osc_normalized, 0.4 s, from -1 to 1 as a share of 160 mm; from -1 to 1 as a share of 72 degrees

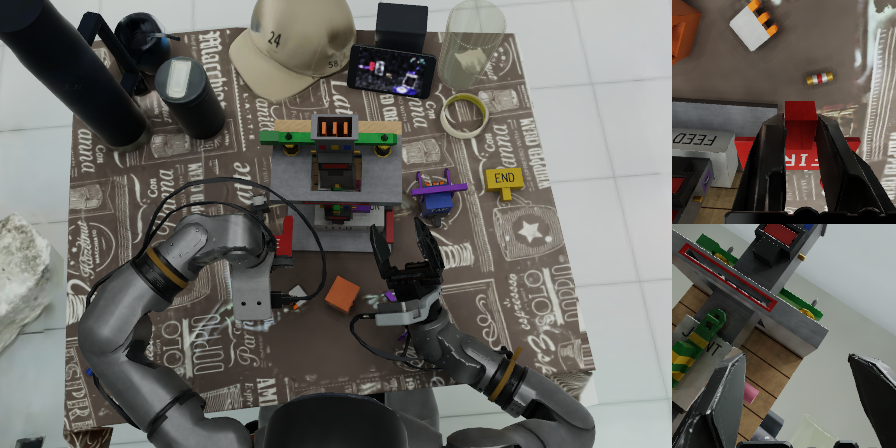R 284 -64 208, 80 34 49, -1 -82 57, 60. L 256 124 107, 1 -4 -100, -4 100 -4, 16. Camera 103 1 873, 27 2 -96, 1 -100 -2

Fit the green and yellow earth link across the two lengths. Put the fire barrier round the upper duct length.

[0.046, -0.008, -0.062, -0.024, -0.003, -0.007, -0.47, -0.282, -0.348, 0.393, 0.021, 0.049, -0.088, 1.00]
